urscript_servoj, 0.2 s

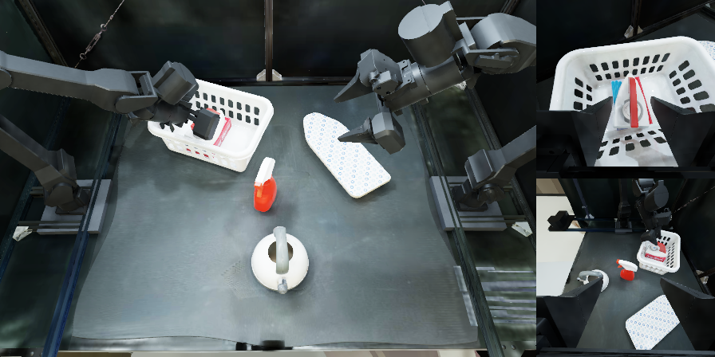R joints -1 69 73 -44 1 -1, 12 -123 302, 4 77 -64, 100 -3 2, 86. L joints 21 79 45 -20 -23 -29, 189 179 117, 56 -36 -75, -53 -85 1, 55. Camera -420 12 777, 54 0 -84, -1 -100 0
servoj([-0.0096, 1.2058, 1.2810, -0.7741, 0.0249, -0.0154]) # right
rq_move(1) # right
servoj([0.3667, 1.3860, 0.7921, -0.3479, -0.3950, -0.5000]) # left
rq_move(92) # left

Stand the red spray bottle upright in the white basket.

servoj([0.3532, 1.3478, 0.8153, -0.4120, -0.4019, -0.5141]) # left
